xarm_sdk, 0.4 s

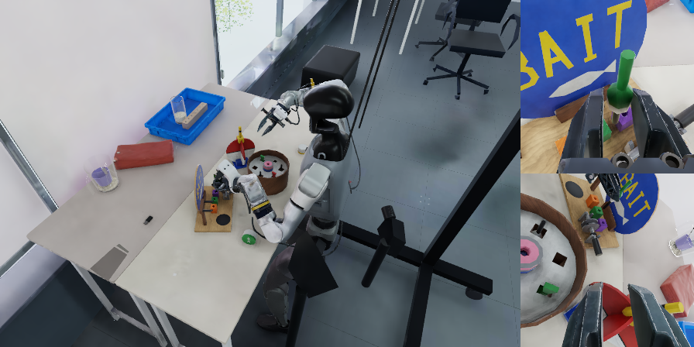R 270 -128 191, 36 79 -49, 80 1 60, 18. L 351 114 114, 89 -13 -44, -14 -99 1, 17. Camera -102 813 966, 26 -66 -70, -93 -38 1
right.set_servo_cartesian([270.0, -127.6, 191.2, 129.6, -39.1, 127.7])
right.set_gripper_position(182)
left.set_servo_cartesian([350.6, 114.1, 113.5, 178.1, -63.8, -6.2])
left.set_gripper_position(180)

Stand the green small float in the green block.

right.set_servo_cartesian([269.6, -127.7, 190.3, 133.4, -42.0, 124.5])
right.set_gripper_position(184)
left.set_servo_cartesian([351.9, 123.4, 100.4, 180.1, -63.6, -6.3])
left.set_gripper_position(0)
